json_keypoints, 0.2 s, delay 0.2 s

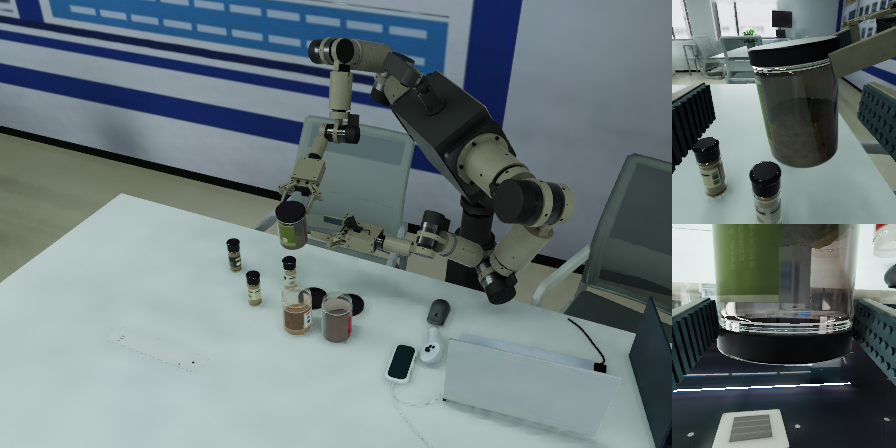R 491 4 243, 57 74 -34, -79 61 0, 70. L 449 94 234, 72 -70 0, -70 -72 -2, 76. Camera 927 1531 1276, -29 -77 -56, -94 35 0
{"right": {"points": [422.3, -85.4, 284.5, 526.7, -23.5, 243.2, 455.3, 31.3, 243.1]}, "left": {"points": [363.1, 177.2, 234.4, 415.8, 59.3, 233.2, 482.4, 127.8, 234.9]}}

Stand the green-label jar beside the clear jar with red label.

{"right": {"points": [422.9, -76.4, 288.3, 511.1, -1.9, 247.0, 470.4, 28.8, 247.0]}, "left": {"points": [364.9, 174.3, 240.3, 417.8, 56.4, 239.4, 484.3, 125.0, 240.8]}}
